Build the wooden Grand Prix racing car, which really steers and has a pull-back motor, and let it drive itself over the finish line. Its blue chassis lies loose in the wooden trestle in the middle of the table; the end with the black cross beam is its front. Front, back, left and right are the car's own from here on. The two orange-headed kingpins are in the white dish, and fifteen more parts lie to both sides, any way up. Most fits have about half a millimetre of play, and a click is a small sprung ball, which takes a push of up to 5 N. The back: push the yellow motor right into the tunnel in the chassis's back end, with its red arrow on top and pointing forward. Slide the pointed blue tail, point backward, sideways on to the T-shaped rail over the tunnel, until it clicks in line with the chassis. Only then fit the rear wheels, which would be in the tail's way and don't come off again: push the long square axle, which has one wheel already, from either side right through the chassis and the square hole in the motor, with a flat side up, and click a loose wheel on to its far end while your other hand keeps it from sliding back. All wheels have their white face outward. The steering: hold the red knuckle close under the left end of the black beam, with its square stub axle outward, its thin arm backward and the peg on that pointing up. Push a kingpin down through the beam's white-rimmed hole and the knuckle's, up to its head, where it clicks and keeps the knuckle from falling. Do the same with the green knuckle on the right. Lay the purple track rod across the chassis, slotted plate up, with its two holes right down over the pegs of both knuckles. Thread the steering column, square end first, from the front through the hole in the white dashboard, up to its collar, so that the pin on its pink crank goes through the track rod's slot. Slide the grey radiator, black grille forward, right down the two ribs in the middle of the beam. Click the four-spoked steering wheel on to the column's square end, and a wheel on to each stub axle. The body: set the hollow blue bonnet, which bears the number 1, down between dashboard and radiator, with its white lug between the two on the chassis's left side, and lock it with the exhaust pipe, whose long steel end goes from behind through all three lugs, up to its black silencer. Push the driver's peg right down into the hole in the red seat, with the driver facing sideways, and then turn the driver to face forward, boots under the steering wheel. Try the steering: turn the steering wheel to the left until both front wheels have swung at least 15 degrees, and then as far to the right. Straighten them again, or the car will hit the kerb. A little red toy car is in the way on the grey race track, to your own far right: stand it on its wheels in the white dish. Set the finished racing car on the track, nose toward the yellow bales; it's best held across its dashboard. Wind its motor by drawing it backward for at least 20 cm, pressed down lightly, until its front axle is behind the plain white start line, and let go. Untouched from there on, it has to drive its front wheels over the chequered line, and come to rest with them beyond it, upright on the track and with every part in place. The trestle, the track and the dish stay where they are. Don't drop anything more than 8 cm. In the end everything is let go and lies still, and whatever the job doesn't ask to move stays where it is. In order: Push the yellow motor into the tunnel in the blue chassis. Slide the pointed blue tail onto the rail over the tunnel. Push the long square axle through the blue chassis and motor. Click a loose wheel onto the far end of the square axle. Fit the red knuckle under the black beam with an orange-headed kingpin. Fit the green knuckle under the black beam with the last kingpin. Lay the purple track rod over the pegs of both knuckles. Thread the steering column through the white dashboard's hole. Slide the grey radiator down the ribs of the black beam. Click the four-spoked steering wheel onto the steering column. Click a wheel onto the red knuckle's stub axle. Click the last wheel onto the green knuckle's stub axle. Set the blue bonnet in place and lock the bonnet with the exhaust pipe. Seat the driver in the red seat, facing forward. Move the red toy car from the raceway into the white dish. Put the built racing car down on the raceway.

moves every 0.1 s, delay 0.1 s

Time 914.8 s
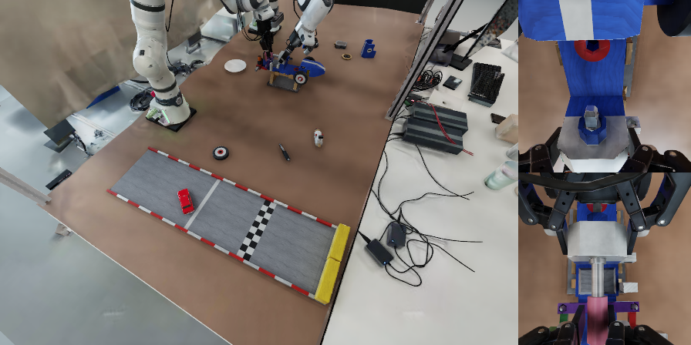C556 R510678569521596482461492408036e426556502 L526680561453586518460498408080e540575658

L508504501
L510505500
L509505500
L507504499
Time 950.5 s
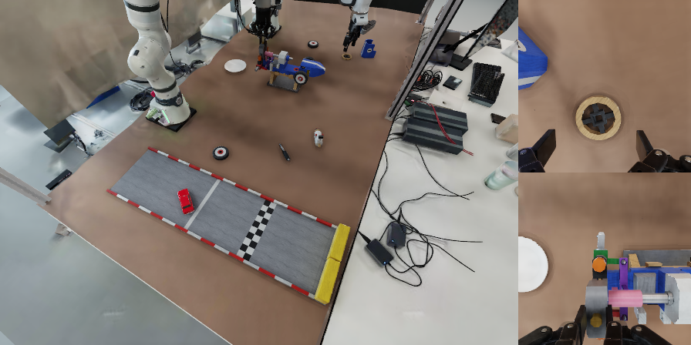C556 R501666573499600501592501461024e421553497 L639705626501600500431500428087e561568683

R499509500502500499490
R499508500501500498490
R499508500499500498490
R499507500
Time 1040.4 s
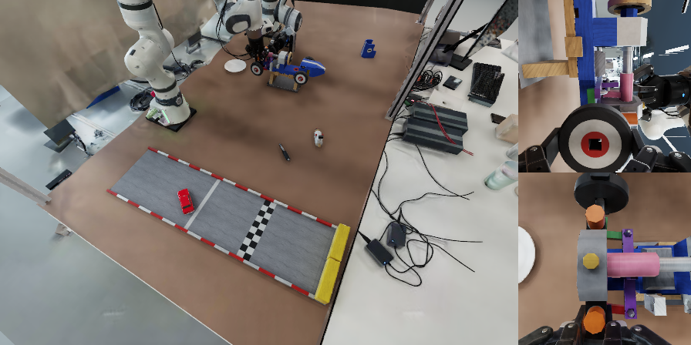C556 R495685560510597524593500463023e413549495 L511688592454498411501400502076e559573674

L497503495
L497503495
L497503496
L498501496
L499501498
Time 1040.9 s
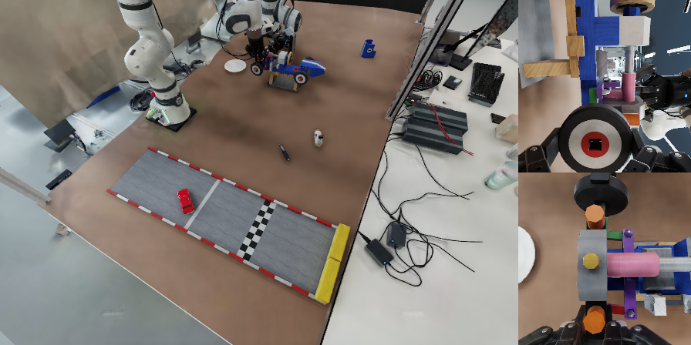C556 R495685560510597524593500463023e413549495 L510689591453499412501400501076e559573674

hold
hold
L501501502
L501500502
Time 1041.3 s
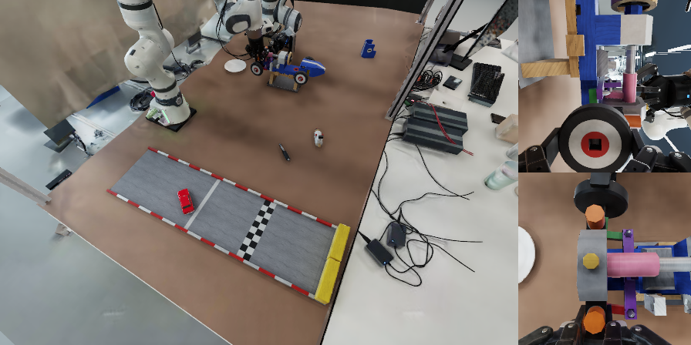C556 R495685560510597524593500463023e413549495 L510689591453499412501400500076e558573674

L501500502
L501500502
L501500502
L501500502
L501500502
L501500502
L501500502
L501500502
L501500502
L501500502
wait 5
L498498497501500500490
L495496494502500499490
L493495490499497495490
L489493487496494492490
R503498502 L489494489494495496490
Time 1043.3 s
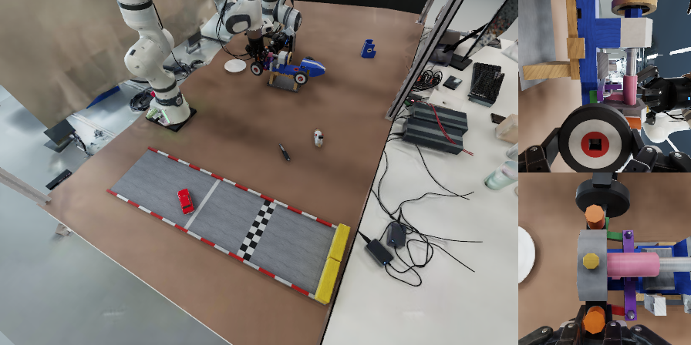C556 R495685560510597524593500463023e413549495 L510689590456501410498400500076e558572674

R504497505 L488494491494498501490
R505496507501500499490 L491493491493499506490
R506495510 L493495492495502509490
R507494512502500499490 L494496492496504512490
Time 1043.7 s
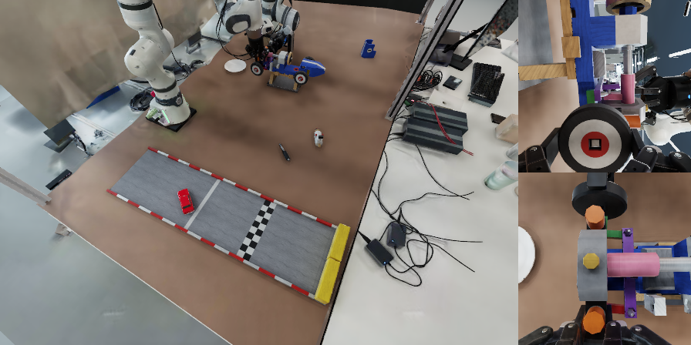C556 R496684561510597524593500463023e413549495 L509688590457499410499400501076e557572674

R508494514 L495496492497506514490
R507495513 L496496492496506512490
R507496511 L495495492497507506490
R506497510 L493496492497509500490
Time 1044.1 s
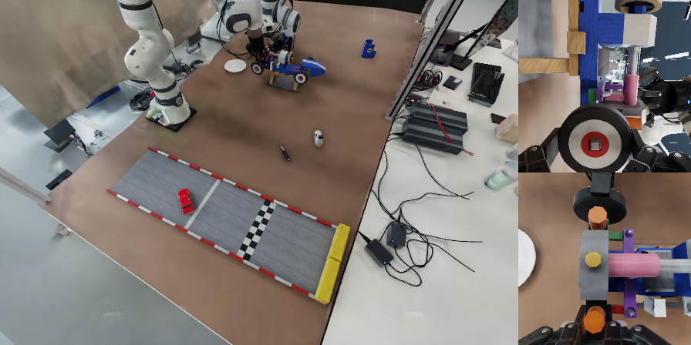C556 R496683562510596525593500463023e413549495 L509688590454497411507400500076e559573673

R505497509 L492496492498507492490
R504498508 L492496492498505485490
R504498507 L491496493499501489490
R503499506 L491495494500497494490
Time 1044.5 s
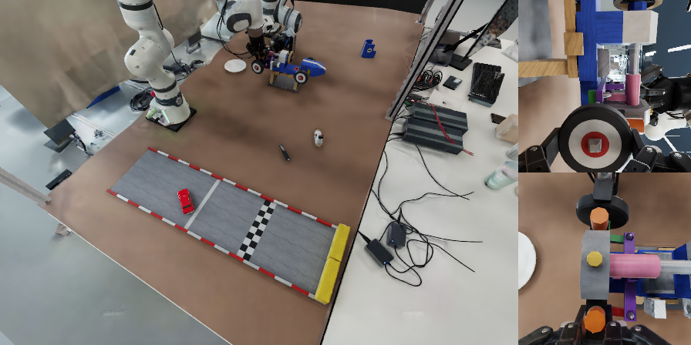C556 R497683563510596526593500463023e413549495 L510688589452500412499400500076e558572674

R503499505 L491496496499497500490
R503499505 L491496496497499504490
R503499505 L492496495496501504490
R503499505 L493496495496501503490
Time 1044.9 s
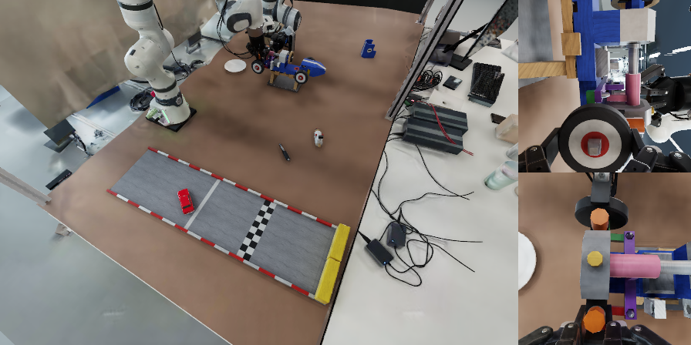C556 R497683563510596526593500463023e413549495 L509688589454502411499400499076e556571674

R503499505 L493496495496501503490
R503499505 L493496495496501503490
R503499505 L493496495496501503490
R503499505 L493496495496501503490
R503499505 L493496495496501503490
R503499505 L493496495497501502490
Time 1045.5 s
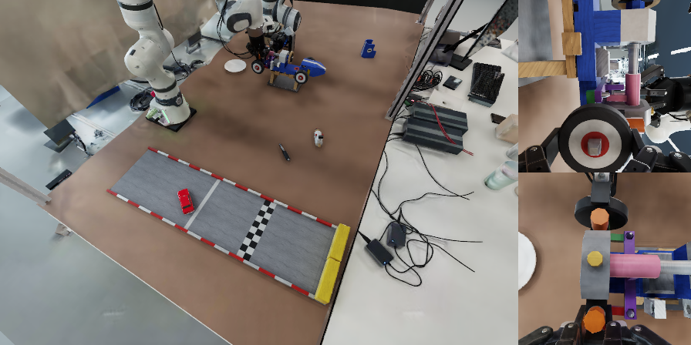C556 R497683563510596526593500463023e413549495 L509688589454500411501400500076e557572674

R503499505 L493496495497501501490
R503499505 L493496495497502500490
R503499505 L493496495497502500490
R503499505 L493496495498502499490
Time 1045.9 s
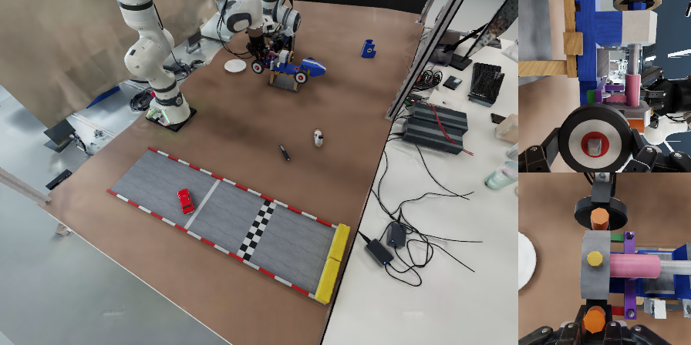C556 R497683563510596526593500463023e413549495 L509688589455499411502400500076e558573673

R503499505 L493496495498502499490
R503499505 L493496496498502499490
R502500502 L497497498499501499490
R500500499 L500499501501501498490
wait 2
R500500499500500500517 L500499501501501498514
R500500499500500500517 L500499501501501498512
R500500499500500500517 L500499501501501498512
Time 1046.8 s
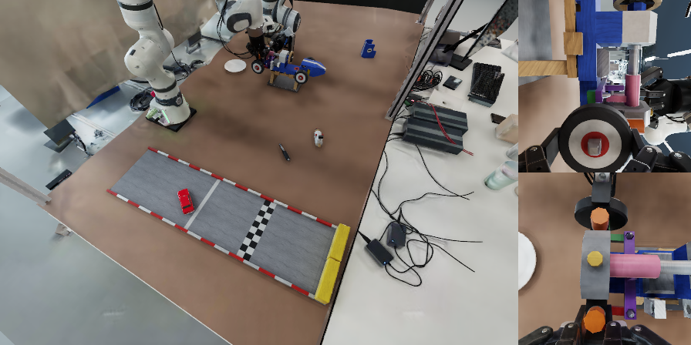C556 R498682563511596526593499464030e413549495 L509688589455499411502400500081e558573673

R497503497499501501510 L500500502501501498506
R491508495 L501502502
R489510494498501503500 L501503503
R489509494498501503500 L500502503
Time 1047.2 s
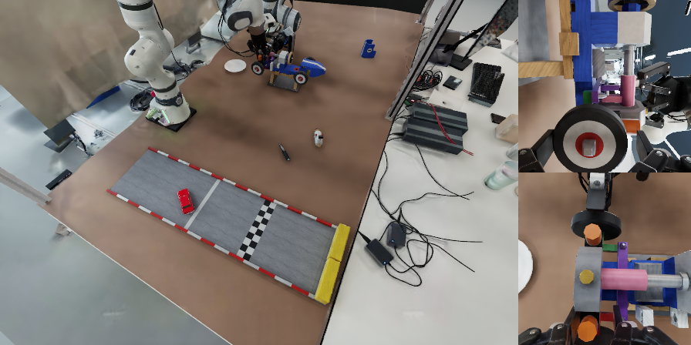C556 R499681564512596527593498464041e413549495 L509688589454499411501400500088e557572674

R491507494 L500502503
R494504496 L500501502
R497502498
hold
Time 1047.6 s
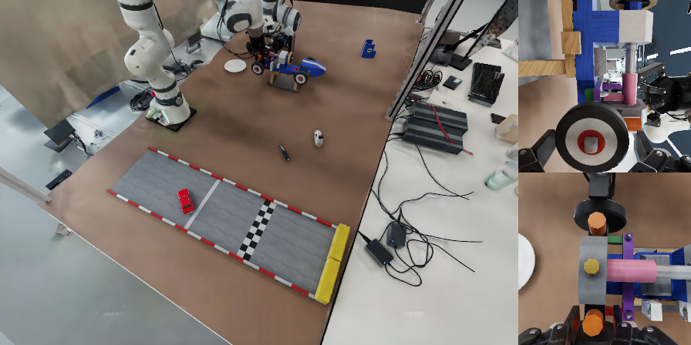C556 R497683563511596526593500463041e414549495 L509688589454500411500400499088e557571674

hold
hold
hold
R499484497 L508500513
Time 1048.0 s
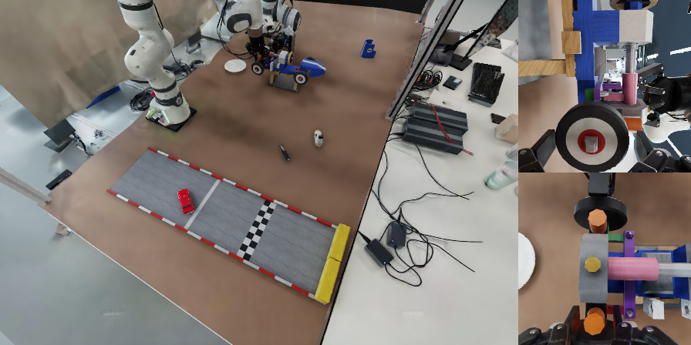C556 R497684563510596525593500463041e412549495 L509688589454500411500400499087e557571674

R498470493 L514500526
R498465492 L517500530
R500460482500498498540 L526499533500501498500
R500461473500497497540 L530496532500503496500
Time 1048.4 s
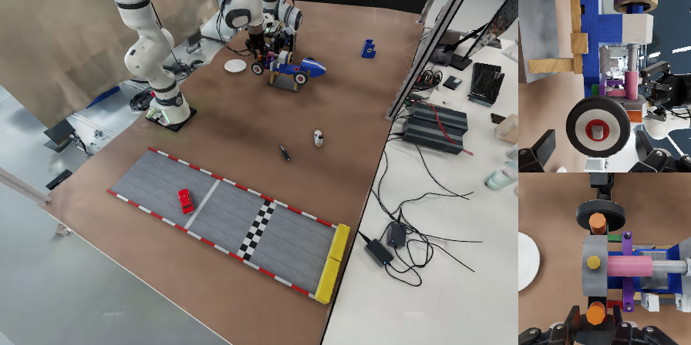C556 R496677561510596525592501462043e406548497 L513690597453502412500400498087e559570678

R500464467500496497540 L533495531500505494500
R503474458499495497537 L531494524501507492500
R504483451499494497528 L528495518502510490500
R504492447499494497519 L525497513502511489500
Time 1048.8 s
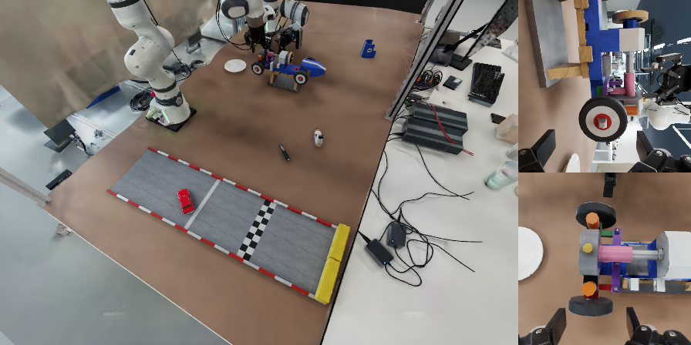C556 R498667552511596525594499465077e395546499 L522689606447507415492400497087e559567683

R502497460499495497511 L517497506502509492500
R503500461499494497500 L517499503502509491500
R503501460499493497500 L517501502502510491500
R505502454499493497500 L519502503503511489500
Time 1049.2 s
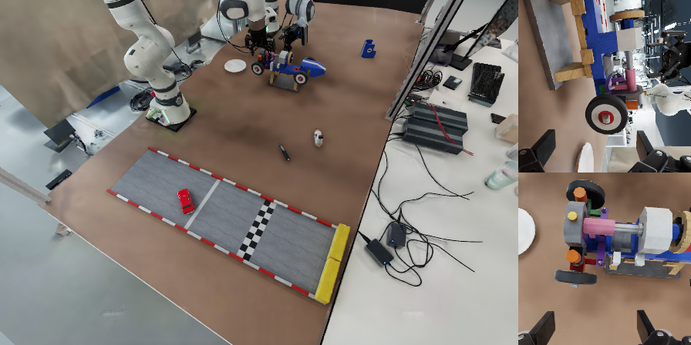C556 R500667540512596524595496470088e392546499 L527689609440514421482402496087e555562687

R504502463500495497500 L516501501502508492500
R505503462499494497500 L516500501502509492500
R505504461499493497500 L516501502502510491500
R506505455498492497500 L518502503503512489500
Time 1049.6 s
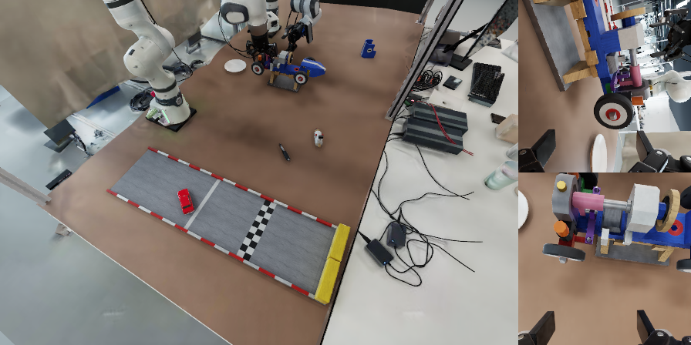C556 R502667529513596523596494474088e392545498 L533689611435522427472404496087e553560689

R504504463498494498500 L515502500502509492500
R504505461498494498500 L515501499502509492500
R505507459497493498500 L514502500502510491500
R507508453496492498500 L517503501503512490500
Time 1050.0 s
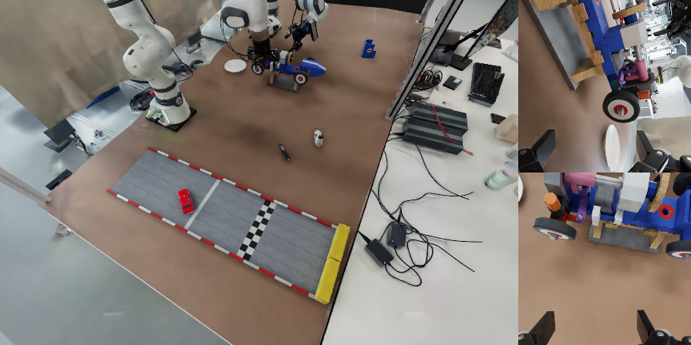C556 R504668518514597522597491479088e392545496 L538689613431531434462407496087e551558690

R505508463497493498500 L513502499502509492500
R506510463497493499500 L514502499502510492500
R507512461497492499500 L514503501503511491500
R509513455497491499500 L516504502503512490500
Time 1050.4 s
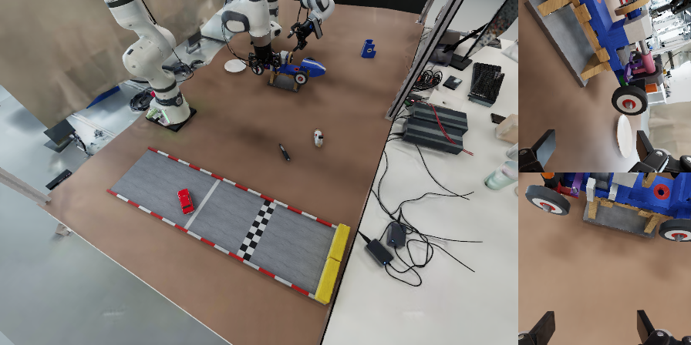C556 R506669506514597519598489484088e394545495 L543689614429539442453412498087e550557691

R509511464498493499500 L513502499502509493500
R512512463498493499500 L513502499502509493500
R515511462497492498500 L514503501503510492500
R517512457496491498500 L517504502503512490500
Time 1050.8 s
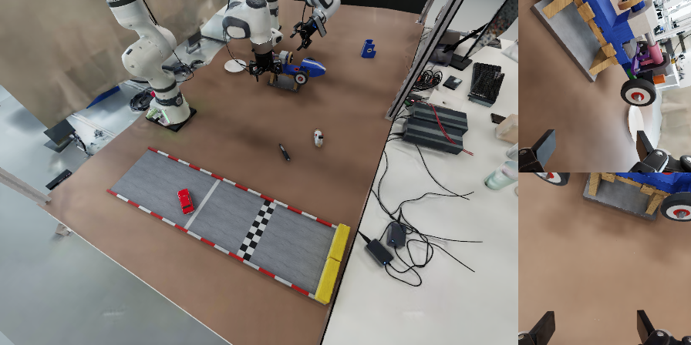C556 R506671495513598516599489490088e397545492 L548690616428548450445417501087e548556692

R516510466498493498500 L512503500502509493500
R517512464498493498500 L513503499502510493500
R518513462497492498500 L513504500503511492500
R520515455496491498500 L517505501504512490500
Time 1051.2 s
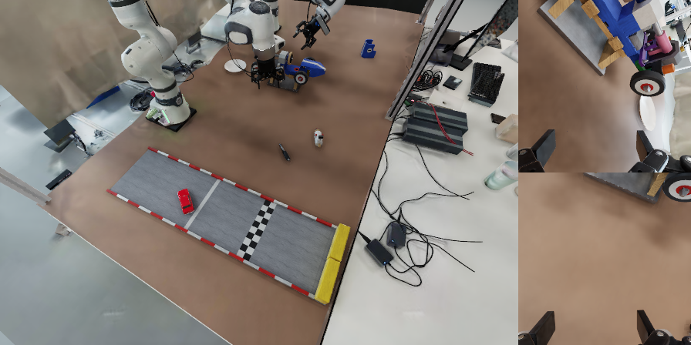C556 R508673484512598513599489496088e400546489 L553690617428556458437422504087e547556692

R518513465497493498500 L512503499503509493500
R519514464497493498500 L512503500503510493500
R519515462497492498500 L513504501503511492500
R520516456496491498500 L517505502503512491500
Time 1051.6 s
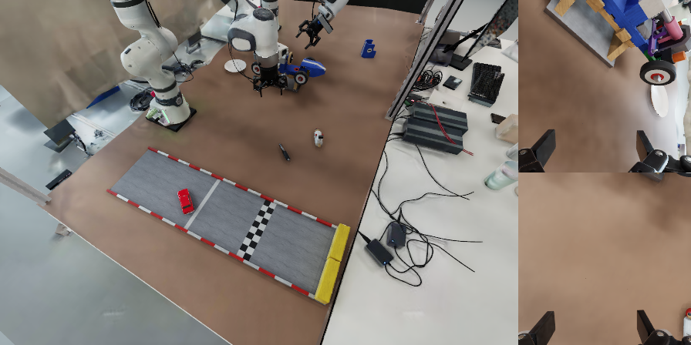C556 R511675473511599509599489502088e405547485 L559690618431564467430429509087e547555691

R518514465498492498500 L512504500502509494500
R519516464497492499500 L512504500503509493500
R520517462497491499500 L513506502503511492500
R521519457496491499500 L516506503504512491500
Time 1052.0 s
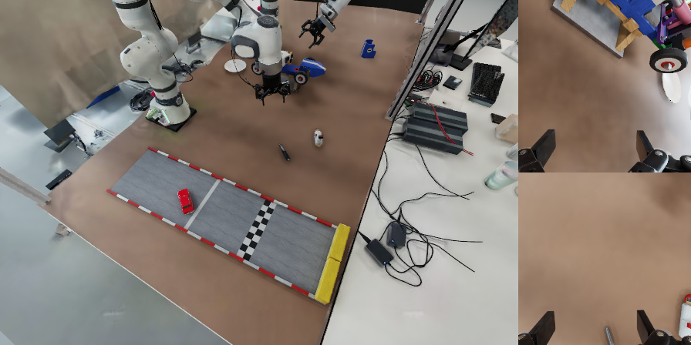C556 R513678462509599505599490509088e410548480 L564690619435571475424436514087e546555691

R518516466498492499500 L511505501503510494500
R519518465497492499500 L512505501503510494500
R519520463497491500500 L513506502503511492500
R520521458496490500500 L517506503504512491500
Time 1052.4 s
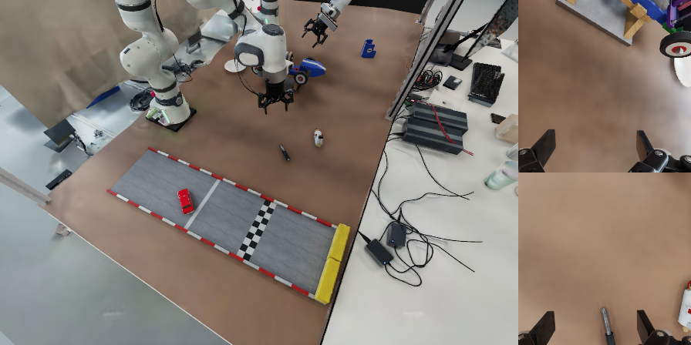C556 R515681451507600501599493515088e415550475 L569691620440578483420443520087e545555691

R518519467498492500500 L511506501503509494500
R519521466498492500500 L512505501503509494500
R519523464497491501500 L513506502504511493500
R520525459496490502500 L516507504504512491500
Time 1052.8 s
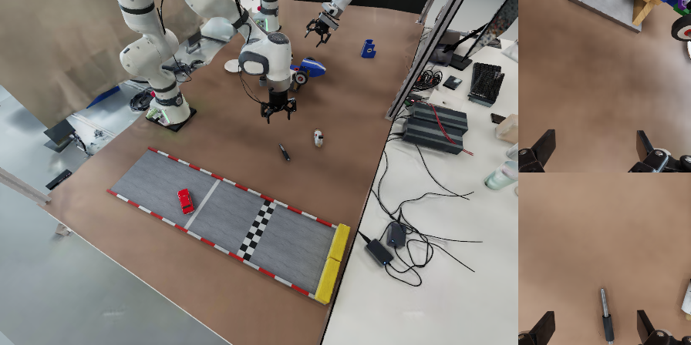C556 R518685441505600496598496522088e420553471 L575691621446584490417450526087e545555690

R517522468498492501500 L511506502504509494500
R517527469499492502500 L512507502504510493500
R516531469499492502500 L515507503504512492500
R516532468499493502500 L517508504504512491500
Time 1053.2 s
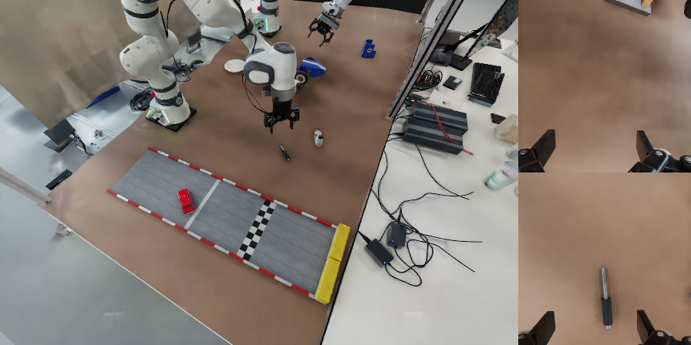C556 R521690431503600492596499527088e425557466 L580691622455589497415458533087e544555689

R514537475500494501500 L521508504505515489500
R513540483501495500500 L525508505506517487500
R512532491502496499500 L528508506506518485500
R512523496502496498500 L529509505507519484500
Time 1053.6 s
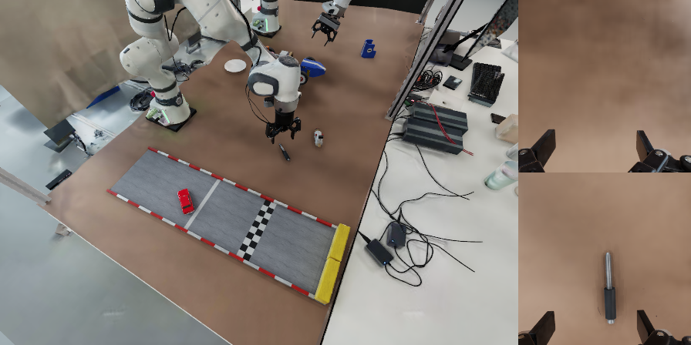C556 R521699424500600491595503530088e430562461 L589691624469595507416470544087e543555688

R512513498502497498500 L530510506507519484500
R511508499501497497500 L530510507507519484500
R510506499501497497500 L531510507507519484500
R509507500501497497500 L531511508507519484500
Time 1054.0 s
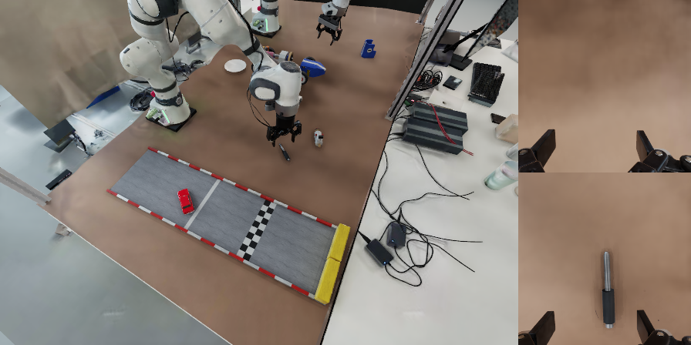C556 R523700424500600491595502530088e432564460 L600691625491598516421483559087e542555687

R507507500501498498500 L530513509507519484500
R505506501 L529515510508519484500
R503504500 L528516511508519484500
R502501501 L529517511508519484500
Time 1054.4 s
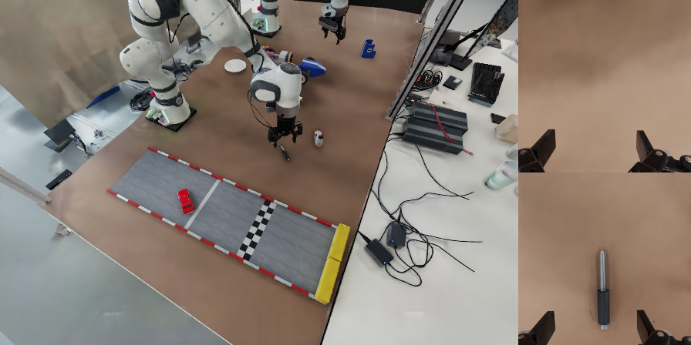C556 R524702424502600492595501532088e433565459 L611691626514597520431495572087e541555686

L529518511508519484500
R500498502 L530518511508519484500
R500498501 L531519510508519484500
R499499501 L531519510508518484500
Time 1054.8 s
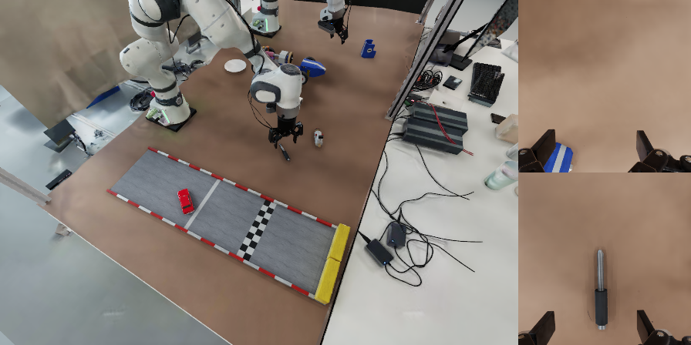C556 R525702424503600492595500532088e433565459 L621692628536591520446503584087e541556685

L532519510508518484500
R498499501 L532519509509518484500
R498499501 L533518509509518483500
R498499501 L534518508509518483500
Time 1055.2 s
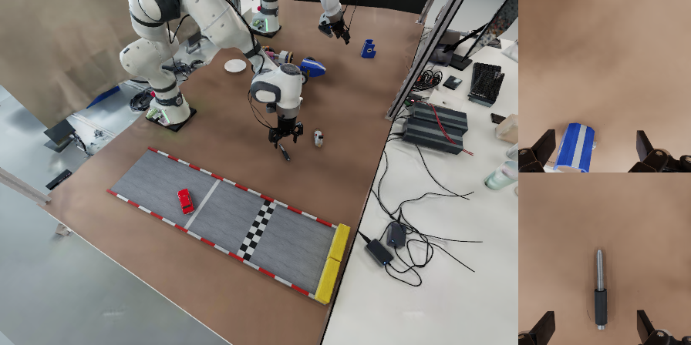C556 R525702424503600492595500532088e433565459 L631693630556581516463507593087e542557682

R498499501 L536518507509518482500
R498499501 L538517505509518482500
R498499501 L542517503508518481500
R498499501 L544517501508519481500
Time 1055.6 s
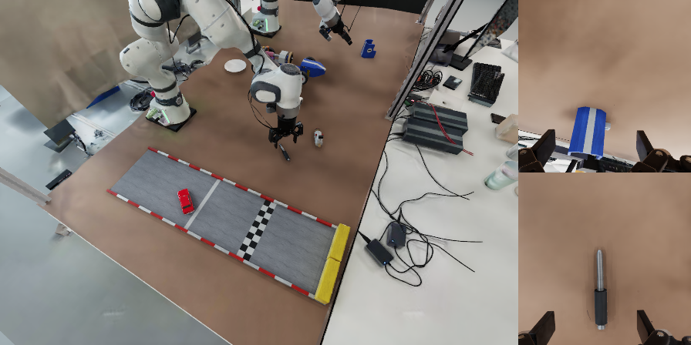C556 R525702424503600492595500532088e433565459 L640695632572569508482507598087e543560678

R498499501 L546519500508517483500
R498499501 L545519499508513485500
R498499501 L542517498507510487500
R498499501 L538515498506508488500
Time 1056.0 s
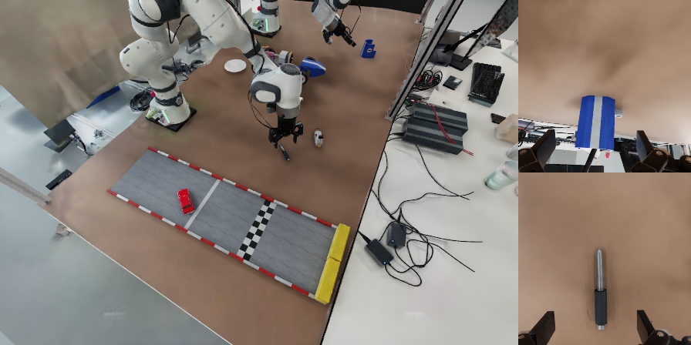C556 R525702424503600492595500532088e433565459 L649697633581559499498505600087e546565673

R498499501 L531513499505506491500
R498499501 L527512500505504493500
R498499501 L524512499504502495500
L522512499504502495500
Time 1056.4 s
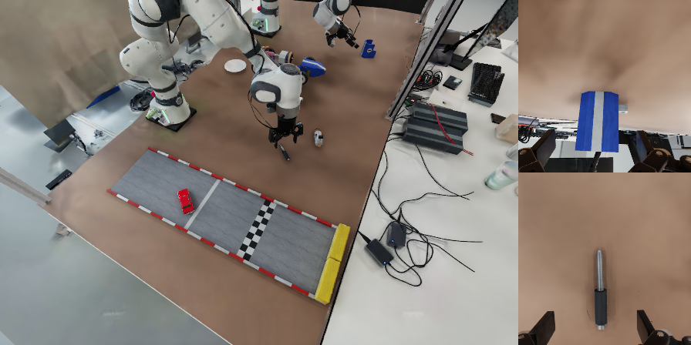C556 R525702424503600492595500532088e433565459 L655699633584555496502503600087e549568670

L521512499504502496500
L520513499504502496500
L520514499504501496500
L519514499504501497500
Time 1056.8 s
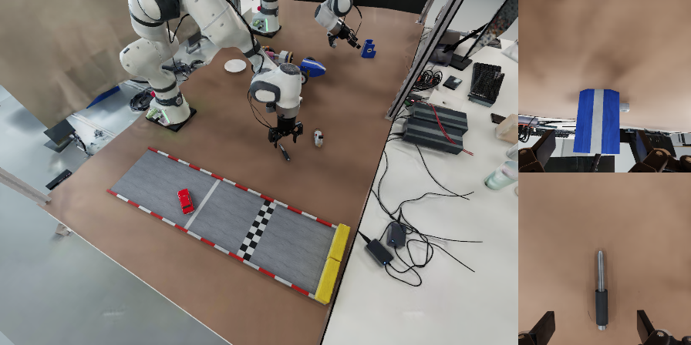C556 R524702424503600492595500532088e433565459 L658700633584554496503503600087e550570669

L516513499504501497500
L513512499504501497500
L510511499503502497500
L509511499503502498500
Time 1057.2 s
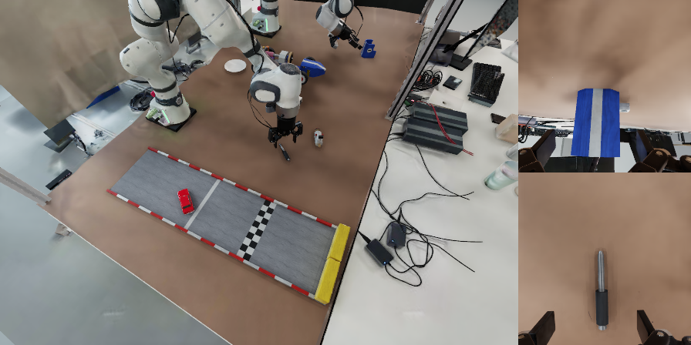C556 R524702424503600492595500532088e433565459 L659701633585553496503503600087e551572669

L509510500503501498500
L509510500504501498500
L508509500504501498500
L506507499503501498500
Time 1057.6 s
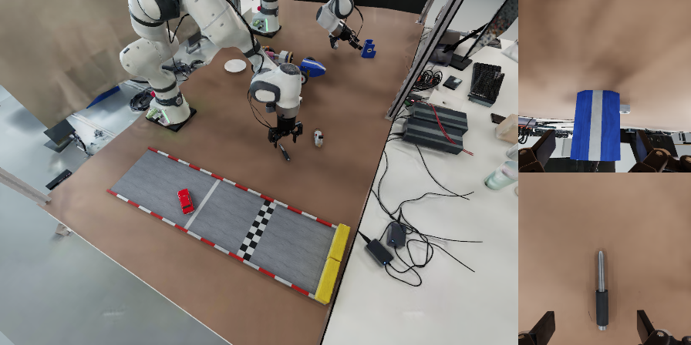C556 R524702424502600492595500532088e433565459 L661702633585553496503502600087e552573668

L504503499502501498500
hold
L500497500
L500496501
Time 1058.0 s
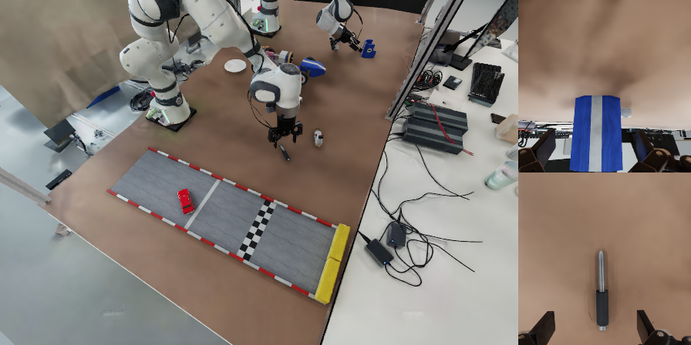C556 R524702424502600492595500532088e433565459 L662704632586551497504500600087e553575666

L499496501
L499497501
L498497501
L498497501
L498497501
L498497501
L498498501
L497499502
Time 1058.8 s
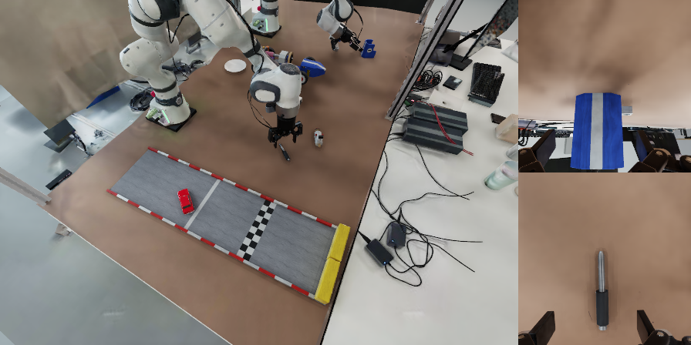C556 R524702424502600492595500532088e433565459 L662703632586551496504500600087e553575666

L497500502
L497501503
L498501502
hold
